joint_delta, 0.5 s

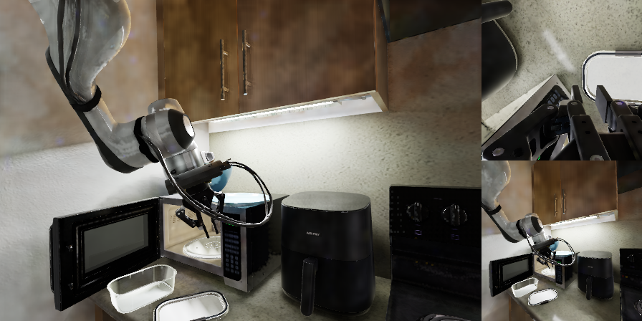R joints 0 -4 5 -136 -24 144 -14, 547 13 243, 24 -23 -94, -58 75 -33, 22. Camera 6 -293 425, 93 37 0, 37 -93 -2

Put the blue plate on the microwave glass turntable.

R564477498491165482721501
